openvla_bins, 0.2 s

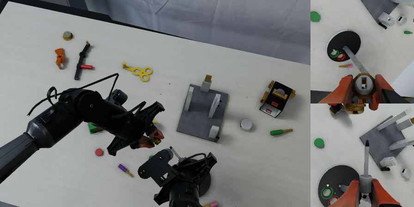R 69 148 718, 9 -24 97, 74 -63 -22, 12. L -4 83 717, 61 36 71, 70 -66 -27, 25. Camera 895, 0 -42 -91

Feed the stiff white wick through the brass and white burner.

123 127 127 130 127 125 0 128 128 128 128 128 128 0
